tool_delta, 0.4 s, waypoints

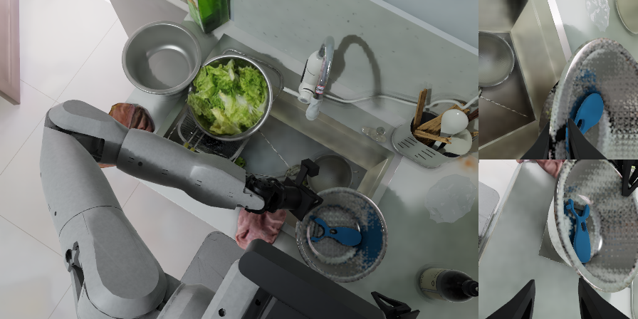R 324 1052 -106, -46 62 63, 24 -60 77, 37. L 203 1077 143, 77 64 4, 51 -58 -63, 14. Camera 1202, 0 97 23, 100 0 0

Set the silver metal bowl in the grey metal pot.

R504498503502501501501 L526451458502499499486
